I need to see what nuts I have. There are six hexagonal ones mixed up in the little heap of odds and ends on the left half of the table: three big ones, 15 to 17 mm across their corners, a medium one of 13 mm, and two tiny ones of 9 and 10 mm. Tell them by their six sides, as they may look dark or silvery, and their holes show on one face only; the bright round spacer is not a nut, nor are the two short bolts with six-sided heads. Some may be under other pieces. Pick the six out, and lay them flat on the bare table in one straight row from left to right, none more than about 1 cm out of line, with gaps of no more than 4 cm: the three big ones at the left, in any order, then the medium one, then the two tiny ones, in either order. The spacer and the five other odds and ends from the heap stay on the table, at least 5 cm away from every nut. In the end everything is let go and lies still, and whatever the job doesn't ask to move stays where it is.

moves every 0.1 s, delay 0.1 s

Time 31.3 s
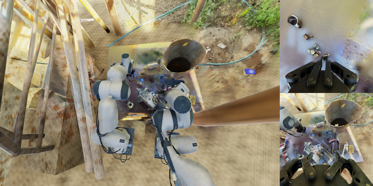C570 R547684317504587549600500493089e559637165 L463781402500600500590500543014e456647304

L500502499500501500485
L500490499500500500485
L500479499
L494471492500506500490
L488464484500512500490
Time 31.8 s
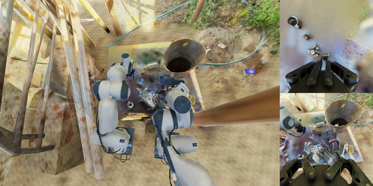C570 R547684317504587549600500493089e559637165 L463780403500600500591500542014e456646304

L478465472500515500490
L471470459499515500490
L469476452499515500490
L469484449500515501490
L469490449501515501490
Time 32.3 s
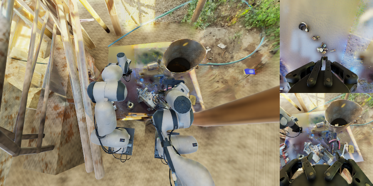C570 R547684317504587549600500493089e559637165 L454773397501600499596499527014e452639299

L472494451502515501490
L476499456502516501490
L481502462502517501490
L487501471502515501490
L494504479502516502490
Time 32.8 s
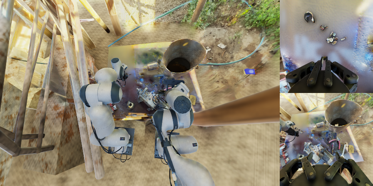C570 R547684317504587549600500493089e559637165 L443775383502600498600498507014e447633294

L498504486502517502490
L501502491502514502490
L502502493502510501490
L501503495502506501490
L500503496502503501490
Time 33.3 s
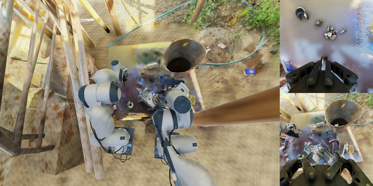C570 R547684317504587549600500493089e559637165 L443777381501600498600499494014e446633294

L499502496502502501490
L499500497502502502490
L500499497502502502490
L500498497502502502490
L500498497
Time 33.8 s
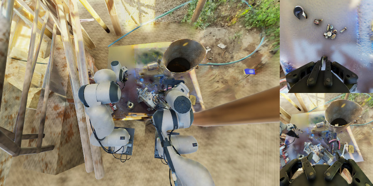C570 R547684317504587549600500493089e559637165 L443779380501600498600499493014e445633294

L500497496
L500500496
L500502496
L500503497
L500504498
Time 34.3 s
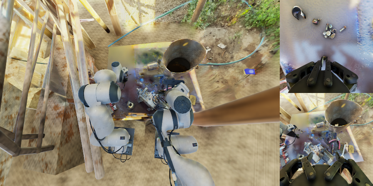C570 R547684317504587549600500493089e559637165 L443780380500600499600500490014e445633294

L500503499
L500502500
hold
hold
hold
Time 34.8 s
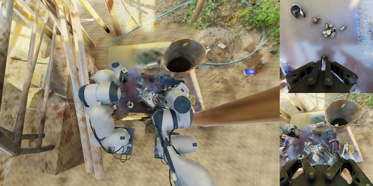C570 R547684317504587549600500493089e559637165 L443780379500600500600500490014e445633294

hold
hold
hold
hold
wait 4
L500500502500500500514
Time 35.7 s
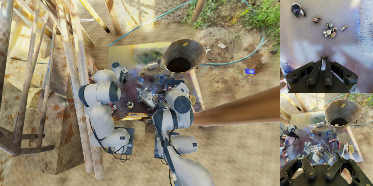C570 R547684317504587549600500493089e559637165 L443781379500600499600500491014e445633294

L500500502500500500508
L500500502500500500508
hold
L500490501
L500481501
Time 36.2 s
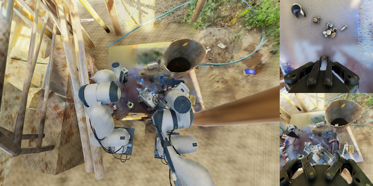C570 R547684317504587549600500493089e559637165 L443781379500600500600500491022e445633294

L502475504500508500500
L505471505499516500500
L511472509498523500478
L515476513498526499478
L519483519498528500481
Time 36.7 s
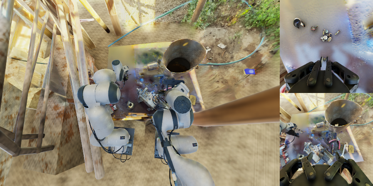C570 R547684317504587549600500493089e559637165 L445775384500600502598501478014e445632293

L521490523497529500490
L521497525497529500500
L520504527497529500500
L515510523497529500500
L511514518497530500500
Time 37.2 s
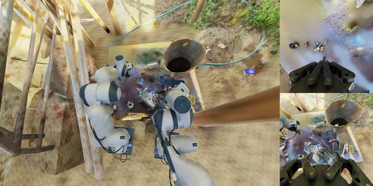C570 R547684317504587549600500493089e559637165 L453771393500600503585502447000e445635295

L506515510496530500500
L502514504496530500500
L500511501497521500500
L499508499497513500500
L500504498497508500500
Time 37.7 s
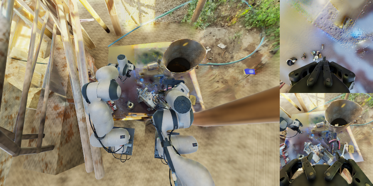C570 R547684317504587549600500493089e559637165 L455776397500600502564501423000e444640300

L501501498498505500500
L501500497498504500500
L501499497498504500500
L501502497498503500500
L501504498498503500500
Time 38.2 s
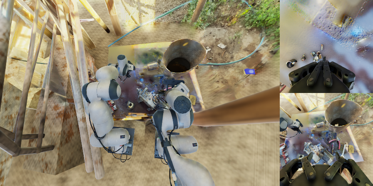C570 R547684317504587549600500493089e559637165 L455777398500600501562501421000e444641301

L501507498
L500509499
L500509499
L500509499
L500507499
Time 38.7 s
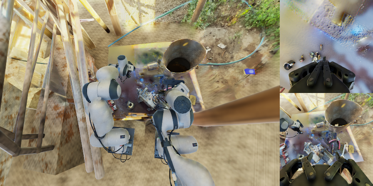C570 R547684317504587549600500493089e559637165 L455779397500600500561500421000e443642301

L500506499
L498504503500500500514
L496503507500501500505
L495502511500501500508
L494502512
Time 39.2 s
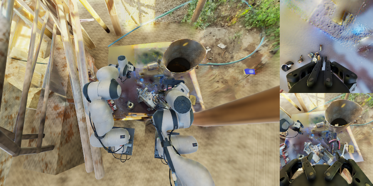C570 R547684317504587549600500493089e559637165 L455780398500600500561500420009e443643302

L493502512499501500510
L494502511499501501505
L494502511499501501509
L494502510499502501505
L493502510499502500511
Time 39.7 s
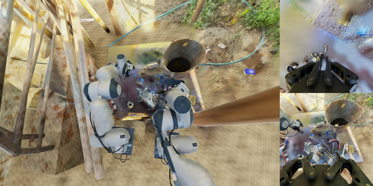C570 R547684317504587549600500493089e559637165 L453780402500600501560500420019e442646304

L492502511499502500506
L492502511499501500511
L493502511498501500505
L495502511498501500510
L496502511499502500505
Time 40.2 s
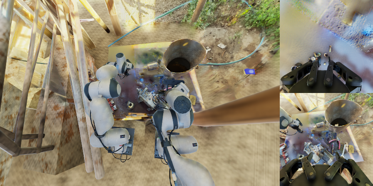C570 R547684317504587549600500493089e559637165 L450780406500600501559500420033e441648306

L496502511499502500511
L496502510499502500506
L496501507498501500506
L496501507499501500506
L497502508499501500506
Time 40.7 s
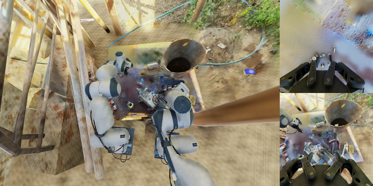C570 R547684317504587549600500493089e559637165 L449780410500600501559500419044e441651307

L497502507499501500506
L498502504
L500502502
hold
hold
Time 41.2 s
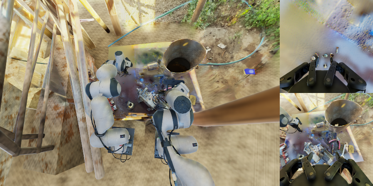C570 R547684317504587549600500493089e559637165 L448781412500600501558501419050e440653308

hold
hold
hold
hold
hold
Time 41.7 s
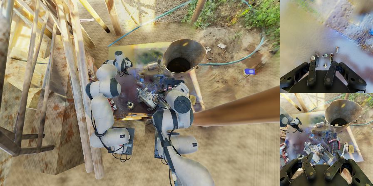C570 R547684317504587549600500493089e559637165 L447781412500600500558500418050e440653309

hold
hold
hold
hold
hold
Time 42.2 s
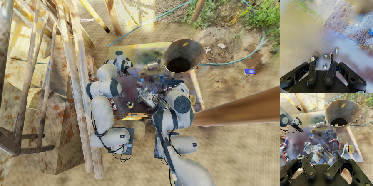C570 R547684317504587549600500493089e559637165 L448781412500600500557500418050e441654309

hold
hold
hold
hold
L500490500
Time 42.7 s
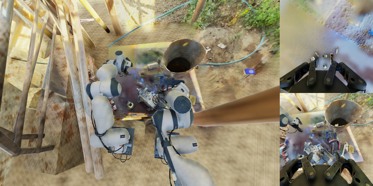C570 R547684317504587549600500493089e559637165 L448781412500600500558500419050e441653308

L499481500
L499476499
L499472498
L500473496499495500500
L501476494499491500500
L502481494499483501478
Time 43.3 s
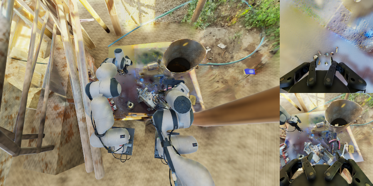C570 R547684317504587549600500493089e559637165 L448774413501600500560499420050e442651307

L503486493500477501478
L504490493500473501481
L504493492500471501491
L504495490499470501500
L504496490499470501500
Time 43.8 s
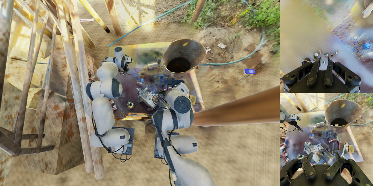C570 R547684317504587549600500493089e559637165 L449771413501600500578499438028e444649307

L505496489499470501500
L505495489499470501500
L505495489500470501500
L505495488500470501500
L505495488500470501500
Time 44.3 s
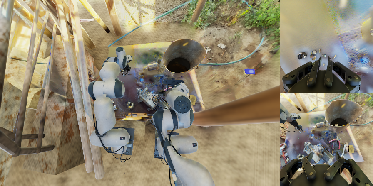C570 R547684317504587549600500493089e559637165 L453772413501600500596499472028e448649306

L504495487500470501500
L503495487500470500500
L503495488500469500500
L501498488500469500500
L501500489500469501500
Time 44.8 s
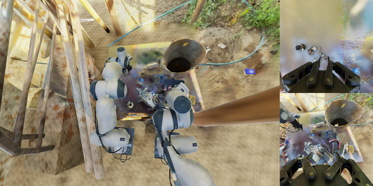C570 R547684317504587549600500493089e559637165 L455771412501600500600499503028e451649306

L500505489500470501500
L500509490500470501500
L498512491501473501500
L497515493501476501500
L496515496502483501500
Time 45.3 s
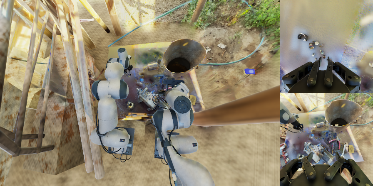C570 R547684317504587549600500493089e559637165 L456773409500600498592500538028e454649306

L496515498502489500500
L496511499502493500500
L496508499502495500500
L496505500502496501500
L497503500503496501500
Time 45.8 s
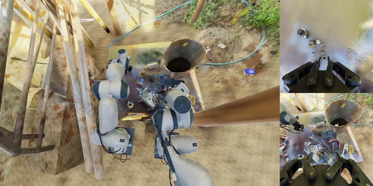C570 R547684317504587549600500493089e559637165 L456776409501600497590501544028e454650306

L497503500503496501500
L497503500502497501500
L496505499
L497506499
L497508500
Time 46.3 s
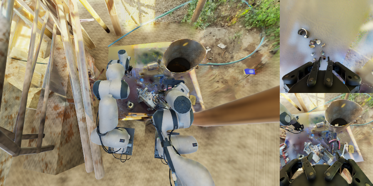C570 R547684317504587549600500493089e559637165 L456777409500600499588500547028e454650307

L498509500
L498509500
L499509500
L499507500
L499506500
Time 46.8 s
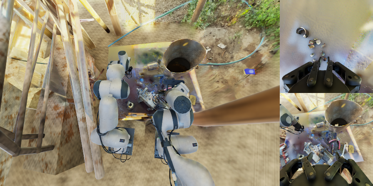C570 R547684317504587549600500493089e559637165 L455780409500600499588500547028e454651307

L499504500
L499502500
hold
hold
L499501500501500500472
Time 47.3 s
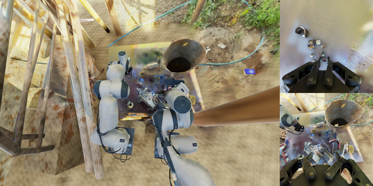C570 R547684317504587549600500493089e559637165 L455781409500600499588500547028e454652307

L499502500501500500472
L499502499500500500475
L499502498500500500484
L499502498499500500485
L499502498499500500485
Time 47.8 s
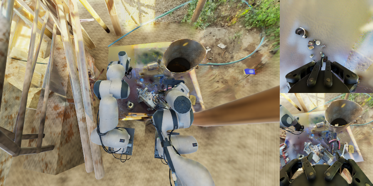C570 R547684317504587549600500493089e559637165 L455781409500600500588500547014e454651307

L499490498499500500485
L499479498
L493471489
L487463481499501500490
L478465468
L472469459499503500490
L468475453499504500490
L475481461500504500490
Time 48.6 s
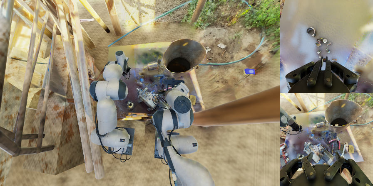C570 R547684317504587549600500493089e559637165 L450774404500600500588500548014e452644303

L476487461500504500490
L476491461500504500490
L473493459500504500490
L477493466501504500490
L479496470501504500490
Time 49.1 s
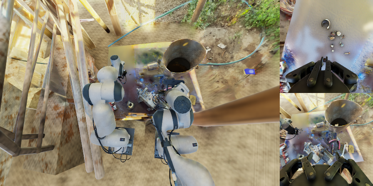C570 R547684317504587549600500493089e559637165 L439774389500600499588500547014e448636296

L483498475501504500490
L486499479501504500490
L491502487501505500490
L495503493501505500490
L497501498501504500490
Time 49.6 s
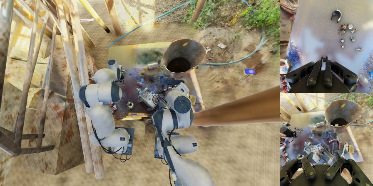C570 R547684317504587549600500493089e559637165 L435777382500600499589501546014e447633294

L499501501501503500490
L499502503501503499490
L499501504501503499490
L499501504501503499490
L500499505
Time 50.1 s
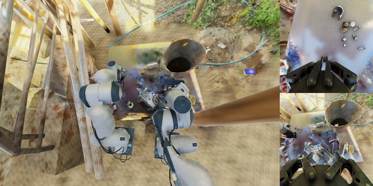C570 R547684317504587549600500493089e559637165 L435779381500600499590501545014e446633294

L500498505
L500497505
L500497505
L500497505
L500500504
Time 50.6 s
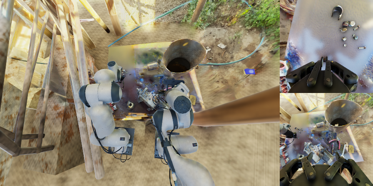C570 R547684317504587549600500493089e559637165 L434779381500600500590501543014e446634294

L501503504
L501506503
L502508503
L502508503
L502506503
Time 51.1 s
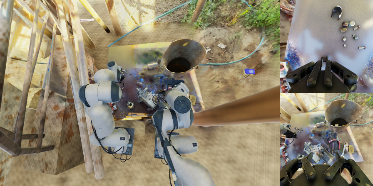C570 R547684317504587549600500493089e559637165 L434780381500600500591500542014e446634295

L501504503
L501502504
L501502504
L501502504
L501502503
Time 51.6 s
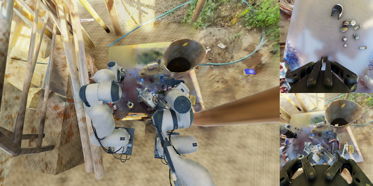C570 R547684317504587549600500493089e559637165 L434780381500600500591500542014e446634295

L501502502
L501501501
hold
hold
hold
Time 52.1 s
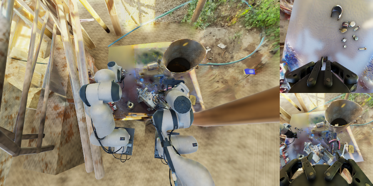C570 R547684317504587549600500493089e559637165 L435781382500600500590499543014e446635296

hold
L500500499499500500514
L500500499499500500512
L500500499499500500512
L500500499499500500505
L500490499
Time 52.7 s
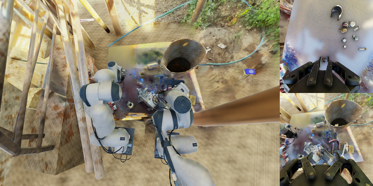C570 R547684317504587549600500493089e559637165 L435781382500600500590499543026e446635296

L500480499
L501473502502495503500
L501468505504489506500
L503469508506483509500
L504473511507479512500
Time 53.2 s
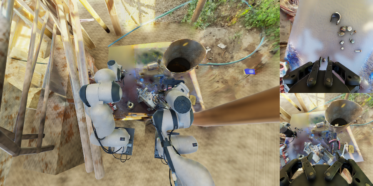C570 R547684317504587549600500493089e559637165 L435776385499600502588500547026e448634295

L505481517509477514500
L505487523510476514500
L505492530511476514500
L503496536511476515500
L502499539511476515500
